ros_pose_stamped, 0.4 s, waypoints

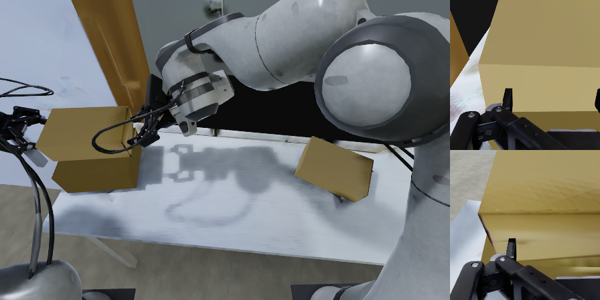R 475 260 174, -9 87 -49, 99 11 3, 88. L 454 485 178, 11 -87 -48, -99 -11 -2, 88. Camera -6 3 711, 61 -5 -79, -2 -100 4
right_pose: {position: {x: 0.4751, y: 0.2603, z: 0.1744}, orientation: {x: -0.568, y: -0.648, z: -0.346, w: 0.371}}
right_gripper: {position: 0.0876}
left_pose: {position: {x: 0.4540, y: 0.4852, z: 0.1780}, orientation: {x: 0.638, y: -0.578, z: 0.386, w: 0.331}}
left_gripper: {position: 0.0876}

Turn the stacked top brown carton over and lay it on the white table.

right_pose: {position: {x: 0.4709, y: 0.2520, z: 0.2128}, orientation: {x: -0.489, y: -0.666, z: -0.453, w: 0.334}}
right_gripper: {position: 0.0871}
left_pose: {position: {x: 0.4512, y: 0.4482, z: 0.2127}, orientation: {x: 0.556, y: -0.608, z: 0.489, w: 0.286}}
